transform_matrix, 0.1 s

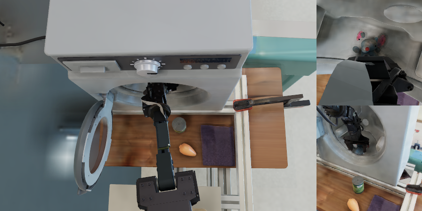R 388 76 128, 27 2 -96, 26 -96 5, 47. Camera 168 -4 927, 21 11 -97, 4 -99 -10
matrix: 0.928 0.258 0.269 0.388 0.262 -0.965 0.021 0.076 0.265 0.051 -0.963 0.128; gripper: 0.047

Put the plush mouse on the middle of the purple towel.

matrix: 0.936 0.259 0.238 0.391 0.261 -0.965 0.025 0.077 0.236 0.039 -0.971 0.117; gripper: 0.048
